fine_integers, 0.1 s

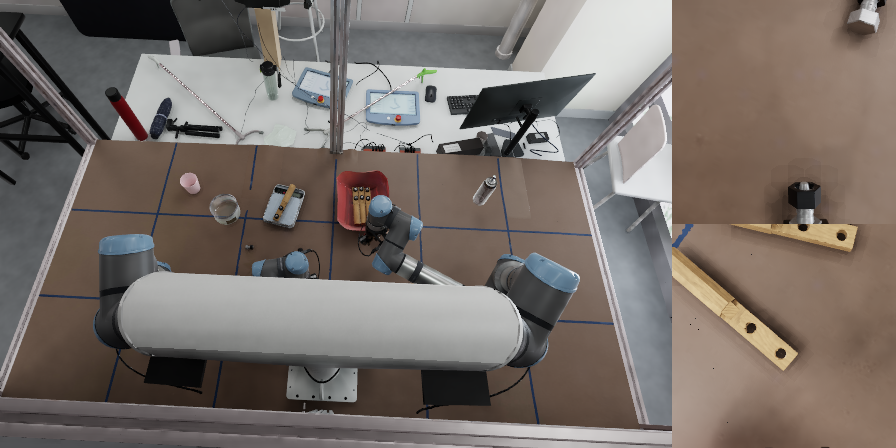R 465 -171 126, 0 0 -100, -57 82 0, 35. L 283 107 27, 0 0 -100, 41 -91 0, 21. Camera -155 -25 1609, 42 0 -91, 4 -100 2
46517,-17077,12608,9341,-29979,9,3488,28268,10663,2722,30690,6553,-7,2081

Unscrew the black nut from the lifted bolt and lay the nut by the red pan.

46516,-17073,12609,9358,-29974,11,3428,28708,10624,11747,30150,4942,172,0
